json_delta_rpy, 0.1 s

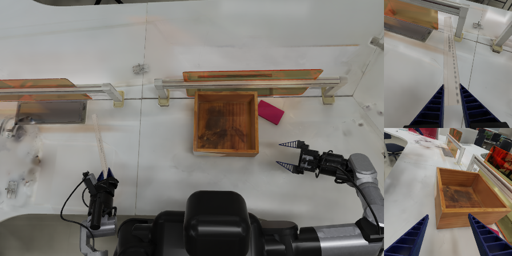R 312 -302 233, 25 91 -34, 96 -17 24, 71. L 239 442 216, 80 20 -56, 34 -93 15, 28. Camera 139 -10 1406, 24 6 -97, 1 -100 -6

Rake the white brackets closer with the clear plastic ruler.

{"right": {"grip": 0.70}, "left": {"position": {"x": -2.8, "y": 13.3, "z": 0.9}, "rotation": {"roll": -1.3, "pitch": 1.0, "yaw": 3.2}, "grip": 0.00}}
